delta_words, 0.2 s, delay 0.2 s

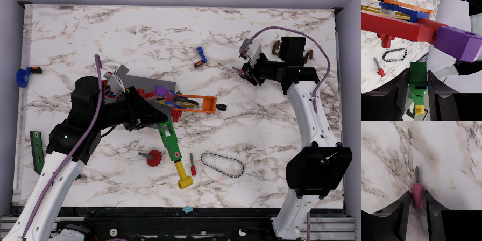R 228 832 242, -61 71 35, 49 0 87, 24. L -49 646 66, 82 49 30, 46 -87 17, 24. Camera 853, 1 100 8, 100 -1 0

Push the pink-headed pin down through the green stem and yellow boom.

R left 5 up 31 near 4 tipaway 1 ccw 1 tipright 1 close 24 L right 0 close 24
